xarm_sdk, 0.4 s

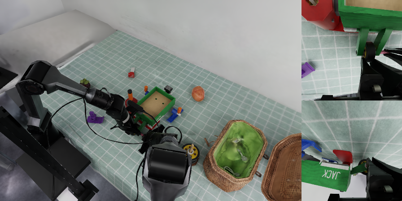R 246 -58 38, 16 61 -77, -98 5 -16, 9. L 226 10 50, 17 -7 -98, -6 -100 6, 18. Camera -67 -331 826, 49 38 -79, 61 -79 -1
right.set_servo_cartesian([245.8, -57.7, 38.4, -168.0, 37.8, -85.7])
right.set_gripper_position(79)
left.set_servo_cartesian([226.1, 9.6, 50.1, 176.6, -10.1, -2.6])
left.set_gripper_position(153)

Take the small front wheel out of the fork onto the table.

right.set_servo_cartesian([245.3, -65.9, 38.4, -167.7, 37.4, -85.7])
right.set_gripper_position(3)
left.set_servo_cartesian([216.7, 10.2, 65.5, 176.6, -10.2, -2.5])
left.set_gripper_position(72)
